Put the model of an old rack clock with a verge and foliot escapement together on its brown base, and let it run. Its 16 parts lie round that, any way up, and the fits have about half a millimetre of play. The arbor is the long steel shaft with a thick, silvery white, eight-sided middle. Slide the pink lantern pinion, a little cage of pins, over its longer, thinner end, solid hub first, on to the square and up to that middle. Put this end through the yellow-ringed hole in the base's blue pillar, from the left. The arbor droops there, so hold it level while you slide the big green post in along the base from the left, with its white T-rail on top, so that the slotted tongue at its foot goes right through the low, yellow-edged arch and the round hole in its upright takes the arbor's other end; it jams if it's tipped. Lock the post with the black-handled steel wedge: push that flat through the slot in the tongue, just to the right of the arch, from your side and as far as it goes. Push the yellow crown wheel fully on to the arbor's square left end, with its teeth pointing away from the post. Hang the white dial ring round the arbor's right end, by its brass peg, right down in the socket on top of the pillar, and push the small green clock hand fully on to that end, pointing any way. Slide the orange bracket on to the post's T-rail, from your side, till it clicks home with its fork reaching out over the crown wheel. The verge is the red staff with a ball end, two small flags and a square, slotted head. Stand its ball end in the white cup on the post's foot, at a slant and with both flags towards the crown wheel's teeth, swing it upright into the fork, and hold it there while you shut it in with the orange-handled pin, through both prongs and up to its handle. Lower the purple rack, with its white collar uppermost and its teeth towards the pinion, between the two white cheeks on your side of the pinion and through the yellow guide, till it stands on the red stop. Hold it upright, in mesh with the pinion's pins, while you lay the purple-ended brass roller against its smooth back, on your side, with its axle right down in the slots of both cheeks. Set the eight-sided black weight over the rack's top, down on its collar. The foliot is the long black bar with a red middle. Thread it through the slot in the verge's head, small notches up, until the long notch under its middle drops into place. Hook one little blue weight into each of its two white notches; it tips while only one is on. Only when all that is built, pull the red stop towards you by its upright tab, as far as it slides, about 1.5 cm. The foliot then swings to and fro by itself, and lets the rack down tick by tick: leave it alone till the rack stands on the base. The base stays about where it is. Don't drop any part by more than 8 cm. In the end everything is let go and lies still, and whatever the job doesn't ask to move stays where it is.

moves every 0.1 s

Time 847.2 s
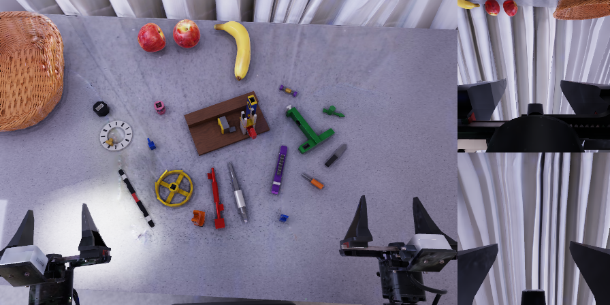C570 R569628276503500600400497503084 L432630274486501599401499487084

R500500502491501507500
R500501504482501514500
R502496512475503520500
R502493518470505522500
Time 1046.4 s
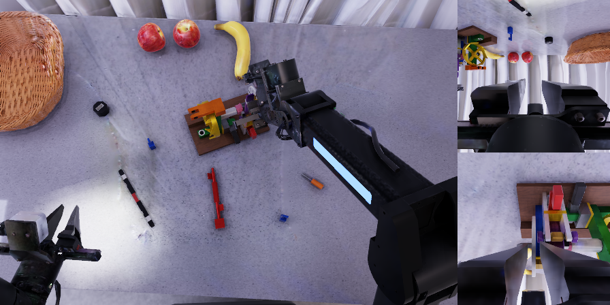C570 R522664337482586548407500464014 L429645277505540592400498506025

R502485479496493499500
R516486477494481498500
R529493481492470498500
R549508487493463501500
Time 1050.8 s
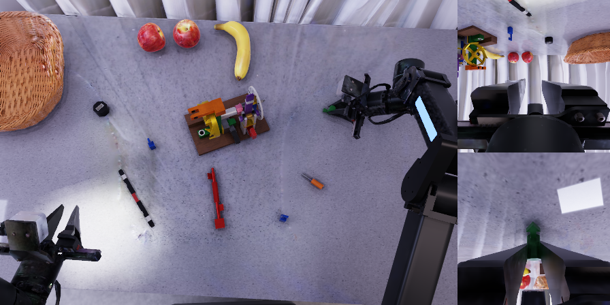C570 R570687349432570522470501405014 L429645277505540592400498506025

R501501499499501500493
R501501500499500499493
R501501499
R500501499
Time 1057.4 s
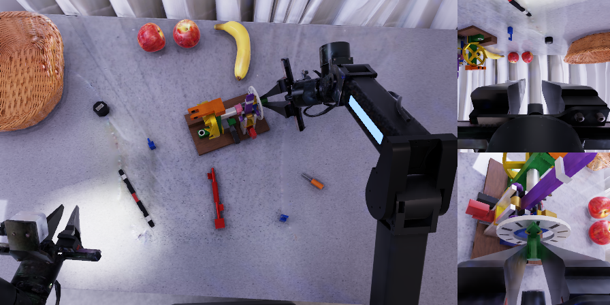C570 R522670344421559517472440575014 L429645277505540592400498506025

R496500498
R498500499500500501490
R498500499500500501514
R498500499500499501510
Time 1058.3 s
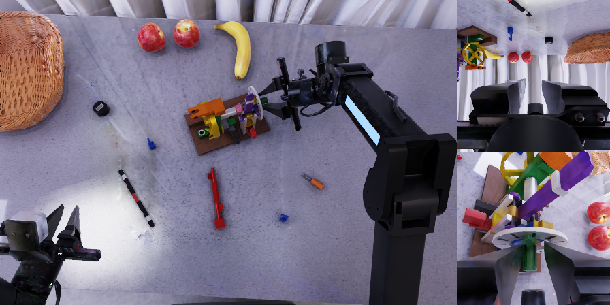C570 R520669343420558516471440574023 L429645277505541591400498506025

R524493493499499498500 L488491517489494496500
R530481497507499496500 L483485533486493496500
R531471502516499493500 L482486543484494496500
R535460498525498489500 L482493552483495497500
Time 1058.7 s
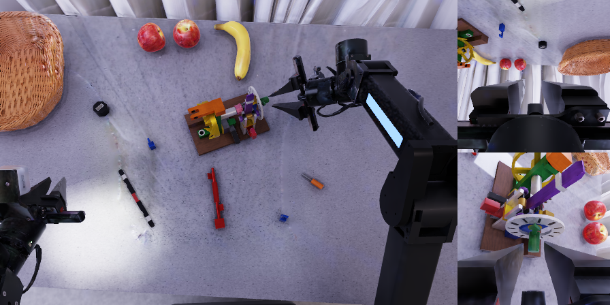C570 R529662341422559520467434568024 L423640290502556583400504499025

R540452493530497487500 L483501556483496498500
R545448484534497484500 L486514557484496498512
R547449477535497481500 L488521556485496499512
R545454468535496477500 L491530553485496500515
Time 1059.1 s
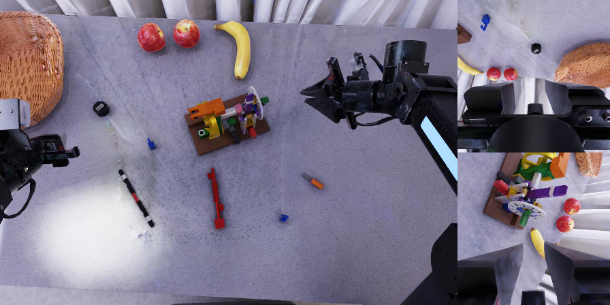C570 R545644332431561540452421537024 L418644312500571570400505495037

R544457463536496475500 L493535551486497501510
R541466455535497472500 L496543546486497501514
R539471452535498470500 L498547543487497502509
R536481448534499467500 L500551539488498502507
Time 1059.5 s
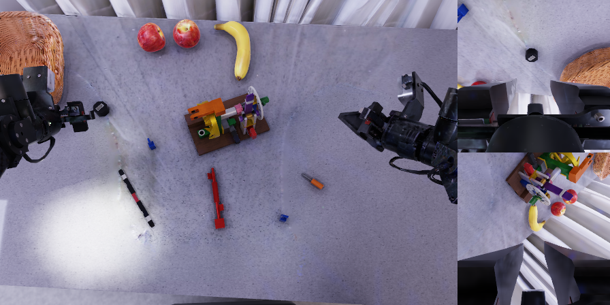C570 R559633313448558563427432503024 L416659331497582558400503492052

R533487447533499466500 L501554536489498502500
R530499448530501464500 L501551533493499502500
R527505450528502463500 L502547531496499502500
R524513456524503464500 L502539522498500501500
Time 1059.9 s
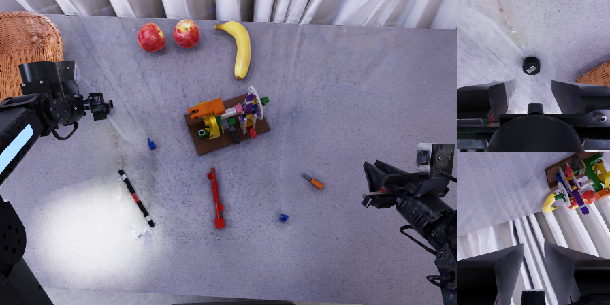C570 R567635294468551580408463486024 L416675342496586551400500491054

R521517462521504466500 L503535515498501500500
R515519472515504476500 L501522507
R510517479510504484500 L501512502
R507506490506503491500 L501505501
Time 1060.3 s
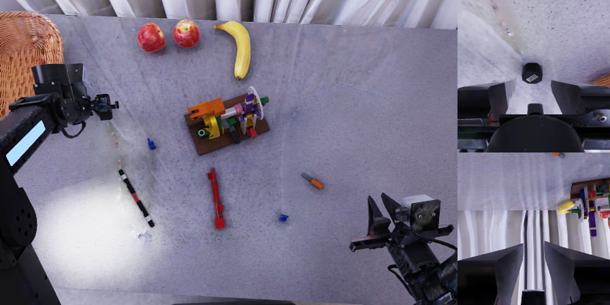C570 R572644280485543589401496485024 L417683346496587550400500492054

R506498498504502495500 L501504501
R505494501503502497500 L501504500
R504494501503502498500 L501505499
R504494501503502499500 L501505499
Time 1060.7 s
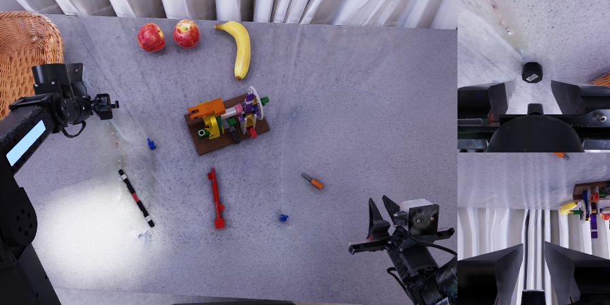C570 R572645280486542590401499485024 L417683346496586550400500492054

R503494502 L501504499
R503495502 L500502500
R502497501
hold
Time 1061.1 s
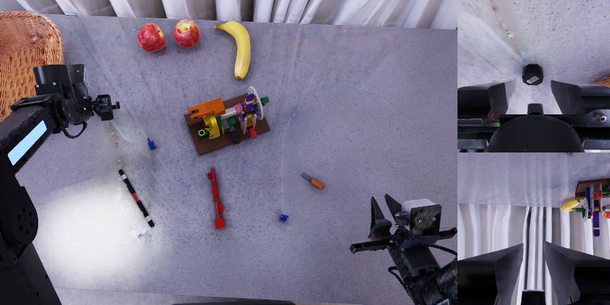C570 R573644280487540591401500486024 L417684346496587550400500492054

hold
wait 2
L500503503
L500506506
L500510507
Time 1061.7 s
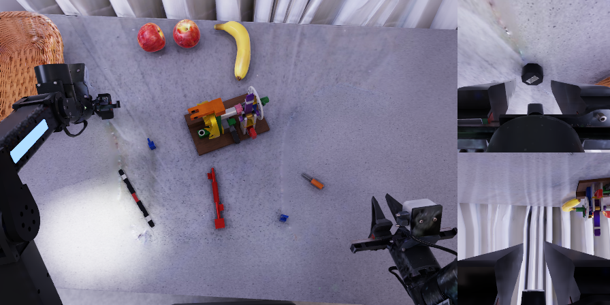C570 R573643280488540591401500487024 L417685347496587550400500492054

L500512507
L501511506
L501510505
L501507503
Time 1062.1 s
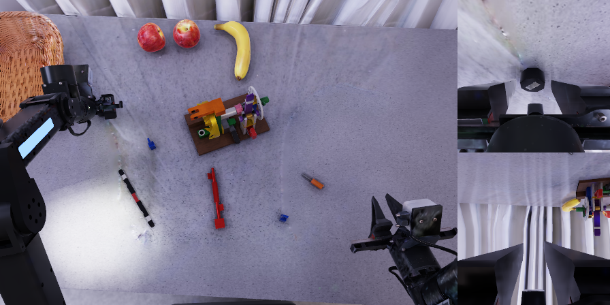C570 R573643280488540591401500487024 L417689349496587549400500492054

L500505502
L500502501500500500490
L500501501500500500490
L501500500500500500494
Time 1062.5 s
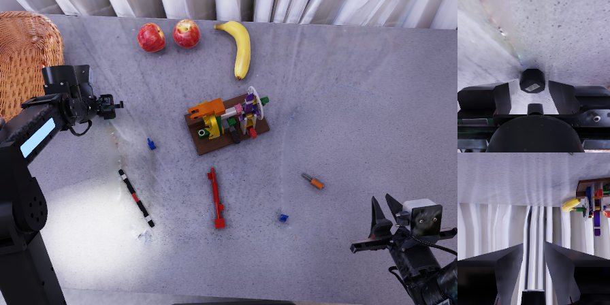C570 R573643280488540591401500487024 L417690350496587550400500492046

hold
hold
hold
L500501499500500500476
L500500500500500500476
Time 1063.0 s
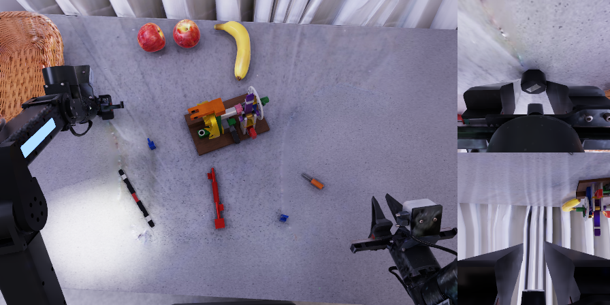C570 R573643280488540591401500487024 L417690349497587550400500492036

L500500500500500500486
L500500500500500500486
L500500500500500500486
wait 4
L502490495498499500490
L504480490497498500490
L520467488497501501490
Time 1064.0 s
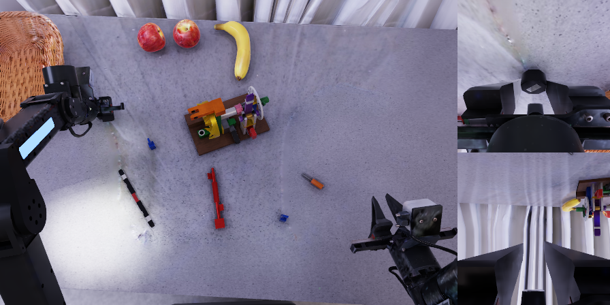C570 R573643280488540591401500487024 L418689347497589546400501491036

L535457492500504501490
L549451494502507501490
L553450492501508501490
L551450489501508501490
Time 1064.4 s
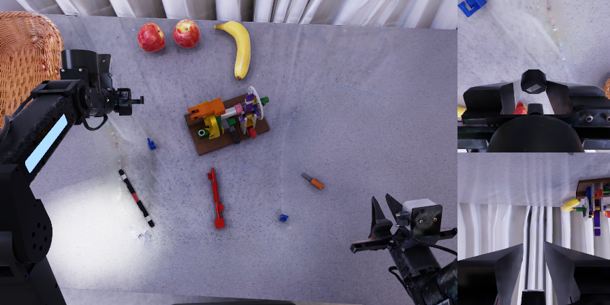C570 R573643280488540591401500487024 L437672343500589546400500501036

L549450488501507501490
L551451489502508501490
L553452490502508501490
L557457491502509501490
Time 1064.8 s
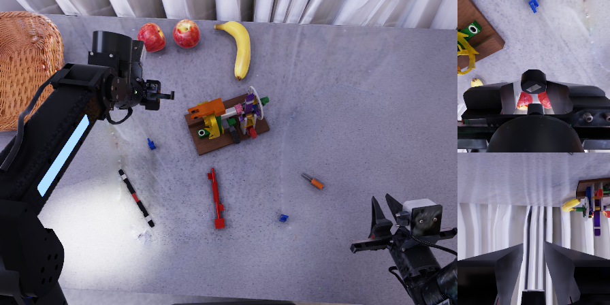C570 R573643280488540591401500487024 L458656340505589546401499513036

L559460492502509501490
L561467494503509501490
L563472495503509501490
L565482496502509501490
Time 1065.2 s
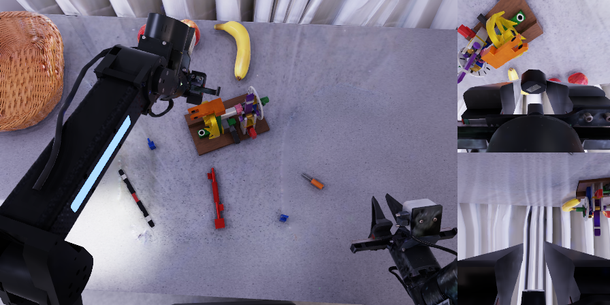C570 R573643280488540591401500487024 L483645339511587548404497526036

L566489496501509501490
L562493495502508500490
L556494493503508500490
L544499494503507499490
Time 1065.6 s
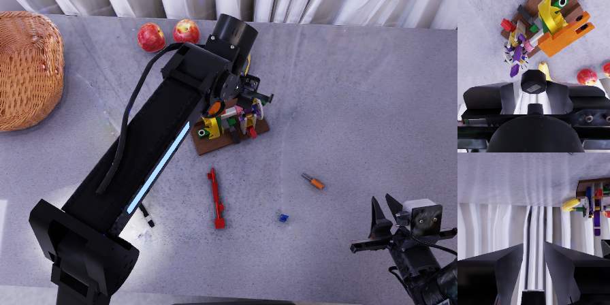C570 R573643280488540591401500487024 L507644336517586547408497539036

L535503495503506499490
L518502499503503499490
L506497504
L499494506503499499490
